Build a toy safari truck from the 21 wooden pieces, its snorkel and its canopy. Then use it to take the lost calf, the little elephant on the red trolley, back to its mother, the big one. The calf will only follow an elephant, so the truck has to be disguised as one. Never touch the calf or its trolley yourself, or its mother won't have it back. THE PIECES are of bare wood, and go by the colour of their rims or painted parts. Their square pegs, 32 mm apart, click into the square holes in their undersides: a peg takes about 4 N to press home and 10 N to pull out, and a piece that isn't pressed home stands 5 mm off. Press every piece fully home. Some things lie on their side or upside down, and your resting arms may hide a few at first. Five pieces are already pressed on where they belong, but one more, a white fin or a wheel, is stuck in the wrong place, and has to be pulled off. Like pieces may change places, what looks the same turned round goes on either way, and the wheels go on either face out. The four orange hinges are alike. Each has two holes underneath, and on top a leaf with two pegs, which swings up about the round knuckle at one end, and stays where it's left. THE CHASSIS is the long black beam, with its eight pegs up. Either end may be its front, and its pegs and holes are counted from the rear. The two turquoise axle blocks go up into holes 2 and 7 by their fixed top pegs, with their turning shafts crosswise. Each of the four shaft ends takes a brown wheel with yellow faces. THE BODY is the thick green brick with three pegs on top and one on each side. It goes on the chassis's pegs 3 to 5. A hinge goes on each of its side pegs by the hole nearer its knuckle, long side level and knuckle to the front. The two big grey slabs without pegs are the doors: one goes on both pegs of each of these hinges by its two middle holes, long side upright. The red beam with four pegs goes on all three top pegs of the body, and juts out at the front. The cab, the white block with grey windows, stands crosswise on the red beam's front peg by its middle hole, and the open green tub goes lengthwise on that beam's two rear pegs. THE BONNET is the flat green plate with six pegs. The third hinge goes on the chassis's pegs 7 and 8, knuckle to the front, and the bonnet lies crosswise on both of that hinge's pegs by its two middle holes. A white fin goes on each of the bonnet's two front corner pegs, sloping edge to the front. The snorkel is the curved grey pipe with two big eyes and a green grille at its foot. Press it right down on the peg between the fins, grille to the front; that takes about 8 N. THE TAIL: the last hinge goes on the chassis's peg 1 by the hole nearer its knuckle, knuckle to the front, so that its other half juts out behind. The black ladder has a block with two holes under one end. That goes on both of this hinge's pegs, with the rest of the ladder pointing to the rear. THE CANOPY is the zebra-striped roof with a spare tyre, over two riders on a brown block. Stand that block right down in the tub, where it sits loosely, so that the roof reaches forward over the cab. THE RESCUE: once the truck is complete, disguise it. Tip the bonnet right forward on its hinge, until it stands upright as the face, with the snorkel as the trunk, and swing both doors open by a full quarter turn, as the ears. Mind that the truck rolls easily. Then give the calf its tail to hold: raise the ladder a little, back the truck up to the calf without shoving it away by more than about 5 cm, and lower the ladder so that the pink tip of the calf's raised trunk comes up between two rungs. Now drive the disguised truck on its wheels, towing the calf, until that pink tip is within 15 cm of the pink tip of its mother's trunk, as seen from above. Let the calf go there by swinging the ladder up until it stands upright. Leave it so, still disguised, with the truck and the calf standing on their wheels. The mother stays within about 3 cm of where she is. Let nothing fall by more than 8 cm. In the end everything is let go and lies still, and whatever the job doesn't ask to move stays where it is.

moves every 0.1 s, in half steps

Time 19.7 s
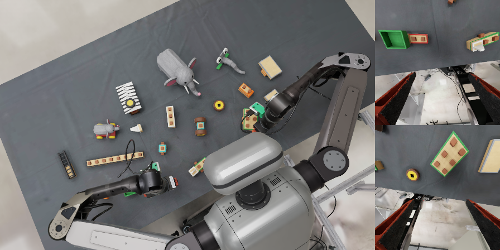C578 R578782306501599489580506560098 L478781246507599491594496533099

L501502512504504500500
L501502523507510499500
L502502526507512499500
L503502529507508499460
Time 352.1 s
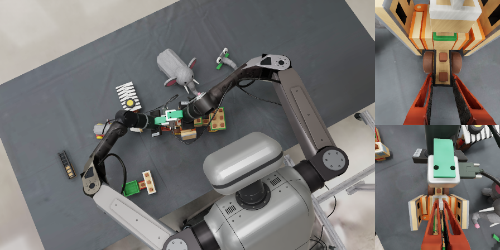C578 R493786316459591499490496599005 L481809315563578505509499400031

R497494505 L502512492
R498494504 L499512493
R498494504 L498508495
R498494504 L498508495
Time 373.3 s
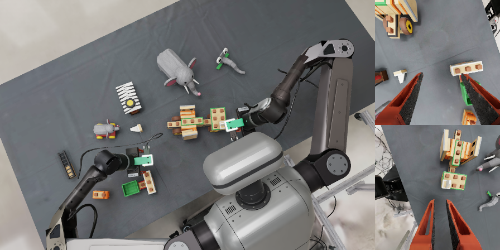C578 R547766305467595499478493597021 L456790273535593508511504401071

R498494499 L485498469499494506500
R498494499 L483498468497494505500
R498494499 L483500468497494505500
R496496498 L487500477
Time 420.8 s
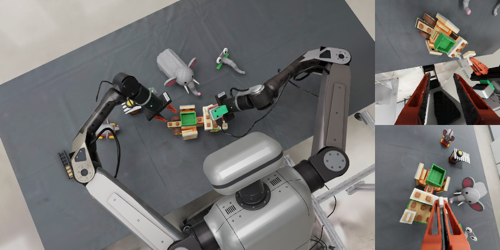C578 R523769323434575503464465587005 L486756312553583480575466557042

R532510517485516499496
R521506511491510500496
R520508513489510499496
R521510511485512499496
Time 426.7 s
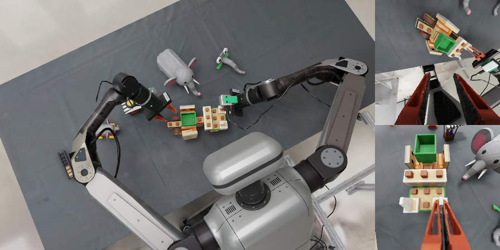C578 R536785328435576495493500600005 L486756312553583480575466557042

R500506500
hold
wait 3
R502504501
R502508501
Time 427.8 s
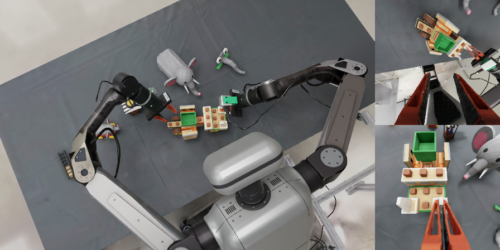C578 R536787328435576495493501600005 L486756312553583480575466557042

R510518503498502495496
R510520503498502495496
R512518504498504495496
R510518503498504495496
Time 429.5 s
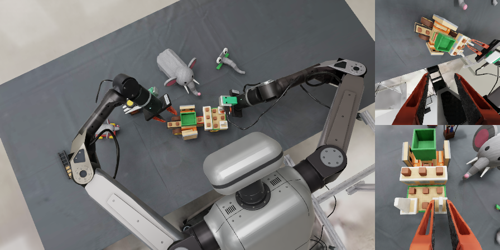C578 R537787328436576495493501600021 L485756311551584480581461543048

R520474501 L485506490517520498505
R513478505 L492502494510510498500
R515478506503502504500 L490504493507508499500
R518476505503504506500 L490506490510514498500
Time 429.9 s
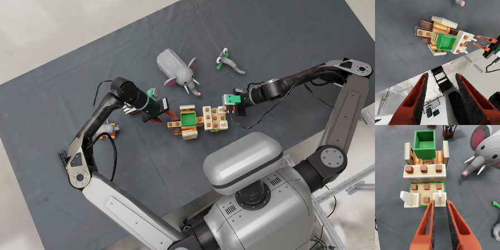C578 R539785329436576495494501600021 L483757309550585481584457533050

R522472505503506506500 L486506488510516498500
R523470508503508506500 L486506488510514498500
R515476506502506505500 L490504493507508499500
R516484513502510510522 L488508489508510498500
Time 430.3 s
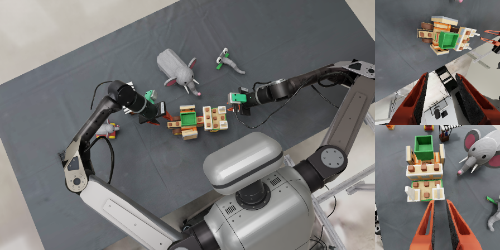C578 R543781330433574499499500600026 L480758307549585482587455520050

R517490518502516513522 L483510484511516497500
R525496520501518512512 L479512480513516498500
R525500513499516511500 L482510483510514498500
R524502515497514510500 L483510486510512498500
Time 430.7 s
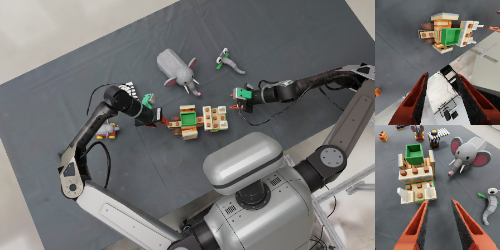C578 R546779334428569508509499600042 L477759304548586484587452508050

R523506517498514508500 L482510483511512497500
R524510522498516508500 L481510481511512497500
R524510522497516510500 L478510481510512498500
R520510518496514507500 L483510486508510498500
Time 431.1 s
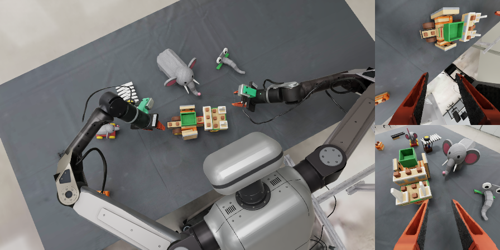C578 R549780338424563514520501598042 L473761300548586485587451495050

R521512520497512505500 L485510485508510498500
R518510521497512505500 L483510484508510498500
R520514527497514505500 L480510482508510498500
R520514527499514506500 L480512482508510498500
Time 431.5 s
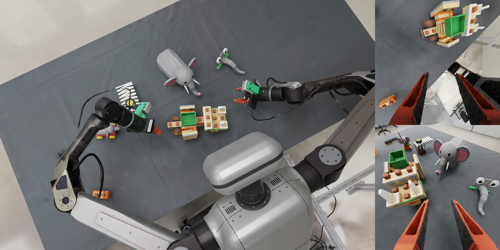C578 R551782342423561519527504596042 L470762297548586486586450487050

R519514524499514506500 L481512481510510498500
R517512516498510504500 L487508486507508499500
R516512517498510504500 L484508487505506498500
R514512521500510504500 L483510486507508499500
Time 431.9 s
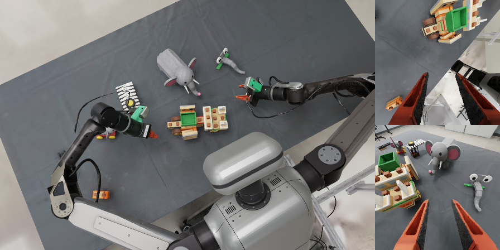C578 R554784346423558525535506594042 L467764295548587488584450478050

R516514525501510503500 L481512481507508499500
R517516523500512504500 L483510482508508498500
R517516523500512504500 L482510483508510498500
R516516520500510504500 L482510483508508498500
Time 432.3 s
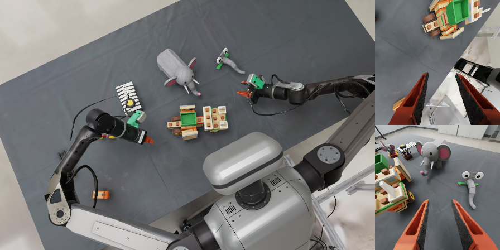C578 R557786352423555533543506590042 L462766291548587489581451469050

R514512517501508503500 L486508488507506499500
R511514517501506503500 L485508485507506499500
R512514520503508504500 L485510485507506499500
R513516523503508504500 L482512483505506498500
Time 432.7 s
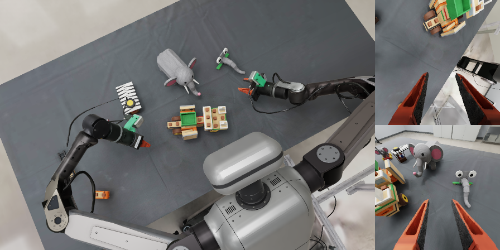C578 R559789356424553538548506587042 L459767288548587491579452462050

R514518521503506504500 L482512483507506499500
R513518523503506504500 L482510483507506499500
R511518522503508504500 L482510483507506499500
R509518521501508503500 L483510484507508499500
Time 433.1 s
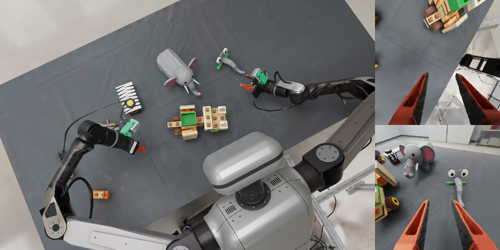C578 R561791361425550544553506584042 L455769285548587492577454456050

R508516515502504501500 L487508486505506498500
R507516517504504502500 L485510485504506500500
R506516519 L482512483507506499500
R506518519503502504500 L479512480507506499500
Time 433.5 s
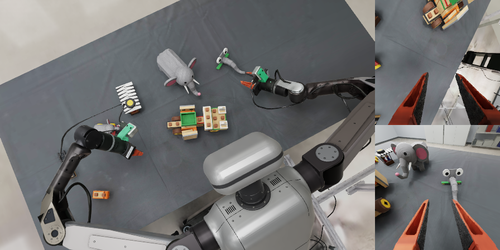C578 R563794365426548547556505583042 L453771282548587493575455451050

R505518521504502505500 L477512479507506499500
R506520519504502502500 L479512480509506500500
R505520516503502504500 L481512481509506500500
R504518518 L479512480506506501500
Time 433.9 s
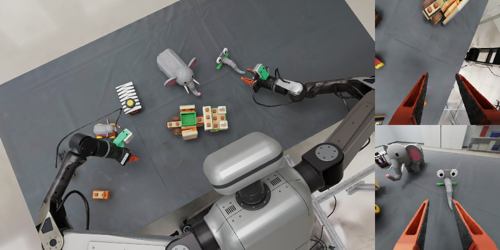C578 R564797371426544551558504581042 L448773278548588496572459444050

R504516514502500501500 L483510484504506500500
R502512513 L485510485504506500500
R501512512504498502500 L483510482506506501500
R500514513 L479512480506506501500
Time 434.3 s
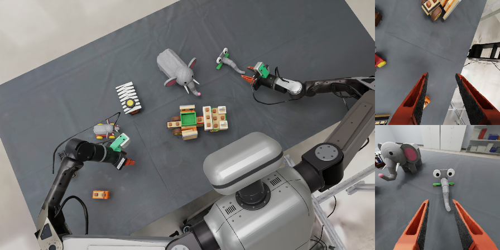C578 R565799374426542552559503581042 L444775275547588497569461439050

R500516513504498502500 L479512480506506501500
R499516515 L479514480506506501500
R500516513502498501500 L479512480506506501500
R500516513502498501500 L479512480506506501500
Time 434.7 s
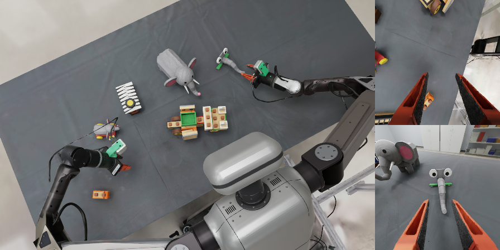C578 R565801377425540553559502581042 L441777271546589498566464434050

R499514511504498502500 L483510484506504501500
R495512509 L483512484506504501500
R494512508501496503500 L483512482506506501500
R491510509 L479514480506506501500
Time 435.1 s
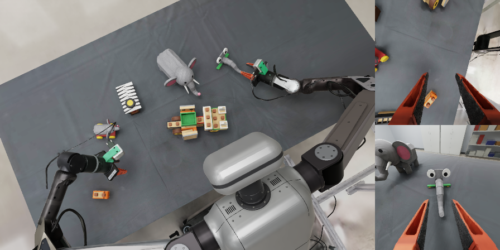C578 R565803381424537553558502581042 L437779267545589500563468429050

R493512510502496501500 L478514481506506501500
R492512507 L478514481506506501500
R492512507502496501500 L480512482506506501500
R492512507 L476512481505504503500
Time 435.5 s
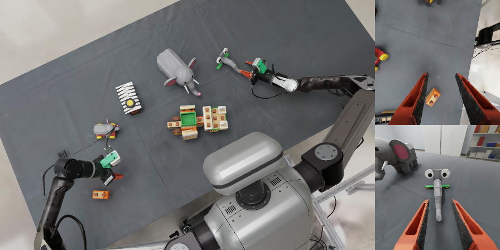C578 R564805383423536553557501582042 L434781264545589501559471424050

R494510508502496501500 L479512484505504503500
R491508504 L479512484504506502500
R492508502 L479512484504506502500
R488508501 L478514481505506503500
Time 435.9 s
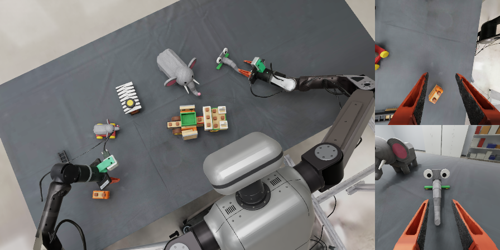C578 R563806385422535553556501583042 L430783260544590502555475420050

R489506503 L477514479505506503500
R489506503 L477514479505506503500
R489504503 L476514481505506503500
R487504502 L478514481505506503500
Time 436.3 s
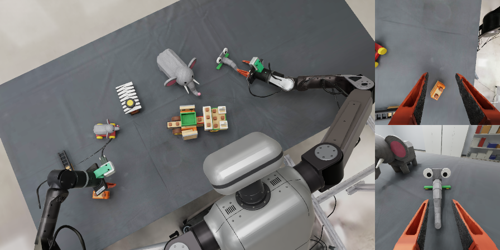C578 R561808385422535552556501583042 L426786256542591503550479416050

R489504503 L481512485504504502500
R493502501 L481512485504506502500
R496500500 L480514482505508503500
L479516480505508503500
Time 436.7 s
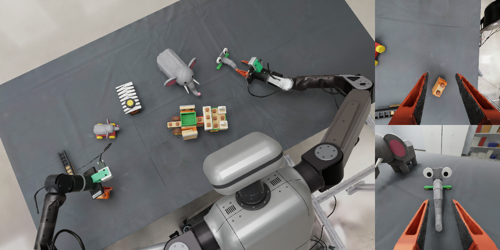C578 R560808385422535552556501583042 L422788253541591503545483412050

L476516481504508505500
L476516481504508505500
L478514481504508502500
L481512485504508502500
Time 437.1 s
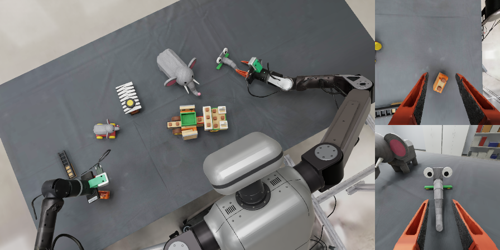C578 R560808385422535552556501583042 L418791249539592503539486409050

L482514483503510504500
L483516482504512505500
L479518480505512503500
L478518481505512503500
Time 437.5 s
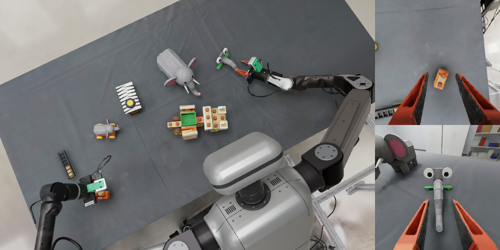C578 R560808385422535552556501583042 L415793246538593502530490405050

L480516482503510504500
L488510489501506503500
L488512489504510502500
L488516489504514502500
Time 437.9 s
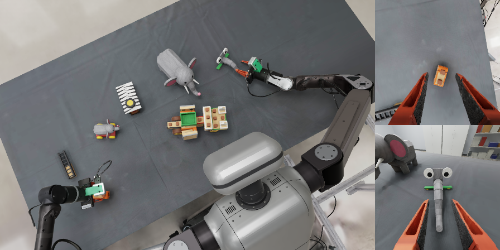C578 R560808385422535552556501583042 L412796243536593501522493403050

L487516486503512504500
L488514489504512502500
L490512490504512502500
L492510494502506501500
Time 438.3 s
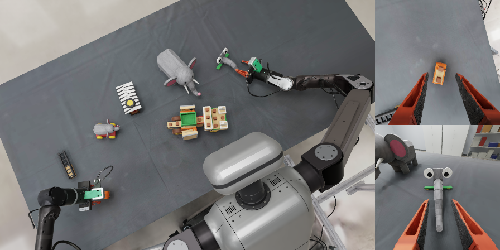C578 R560808385422535552556501583042 L410798241535594500514495401050

L496510495504510502500
L496512495504514502500
L496514495504514502500
L496512498502512501500
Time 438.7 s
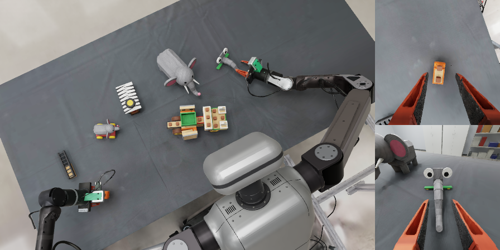C578 R560808385422535552556501583042 L410800240534594499506497400050

L496510498502510501500
L498510499502510501500
L500510500
L502510501
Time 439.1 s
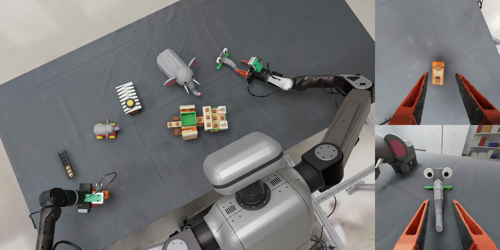C578 R560808385422535552556501583042 L409801239534594498500498400050

L503508504
L503508504
L503508504
L503508504
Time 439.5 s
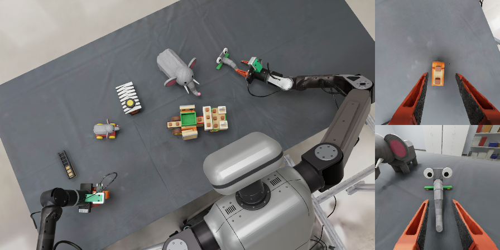C578 R560808385422535552556501583042 L410803239534594498500498400050

L503508504
L503506504
L503506504502502501500
L503508504
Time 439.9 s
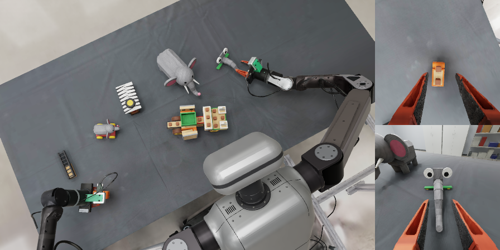C578 R560808385422535552556501583042 L410803239533594498500498400050

L504508502
L504508502
L504506502
L504506502
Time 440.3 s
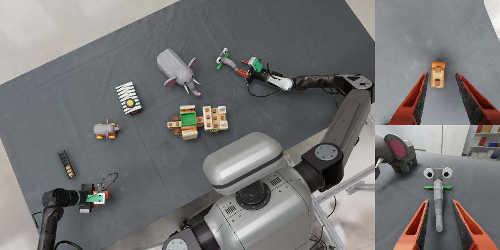C578 R560808385422535552556501583042 L410804239533594498500498400050

L503504504
L503504504
L503502504
L503502504
L503502504
L503502504
L503502504
L503502504
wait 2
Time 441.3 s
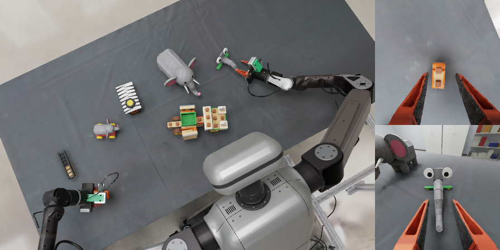C578 R560808385422535552556501583042 L410805239533594498499498400050

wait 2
R490502506500498500500 L505512503
R480504512 L508522506500502500500
R478500511 L509520505
R473500508 L508520506
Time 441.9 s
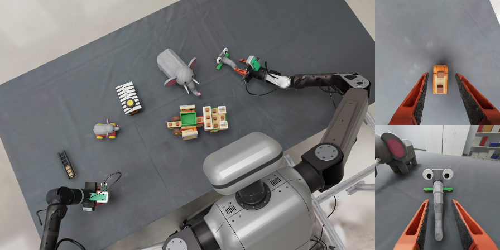C578 R558809387422536551555501583042 L412808240533594498498499400050

R474504511500498500500 L507524504
R470504513 L509528505502500501500
R470506513 L509528505
R470508513 L509526500
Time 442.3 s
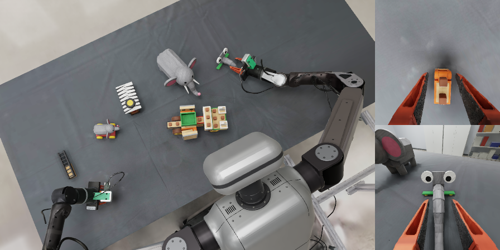C578 R553810390422536551555501584042 L413814241533594499498500400050

R477506508 L507518499
R481504506 L504514500
R483504507 L504514500
R488502505499498502468 L503510499498500499468
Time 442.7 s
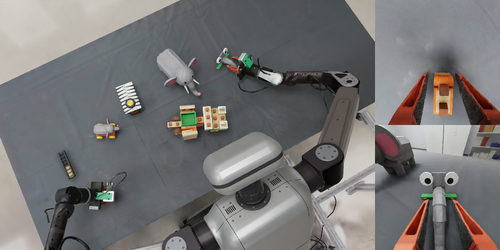C578 R550811391421536550554501584036 L415817241533594499497500400045

R493500501499498502468 L500504500498500499468
R497498501502500501480 L497500501500500500479
R499500502500500500488 L497500501500500500488
R500500500500500500488 L498500499500500500488
R500500500500500500488 L498500499500500500488
R500488500 L498488499
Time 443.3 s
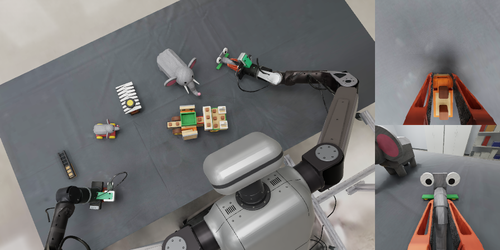C578 R550811391421536550554501584023 L415817241533594498497499400031

R500476500 L498476499
R499466502 L496468498
R501462503 L500468500500496500490
R503460504503500504490 L501468503
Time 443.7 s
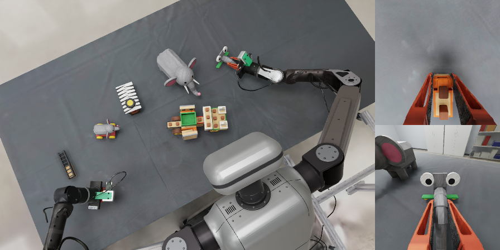C578 R549807391421536550554502584023 L415812241533594499498499400031

R504460502 L504468505500496500490
R504462502504498502490 L503468506502496501490
R502462501 L504470505502496501490
R502470501 L500478500
